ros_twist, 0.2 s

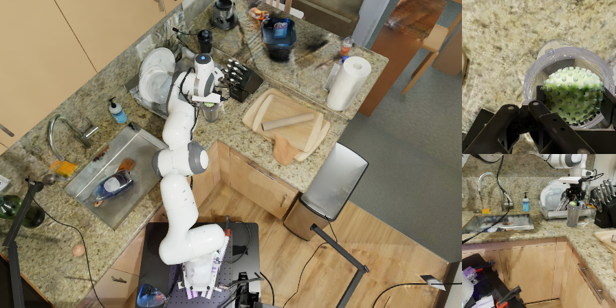R 763 -33 322, 8 -1 -100, 12 99 0, 59. Camera -203 -154 1617, 45 0 -89, 0 -100 0

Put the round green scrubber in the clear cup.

twist: {linear: {x: 0.000, y: 0.000, z: -0.004}, angular: {x: 0.01, y: 0.00, z: 0.00}}
gripper: {position: 0.020}
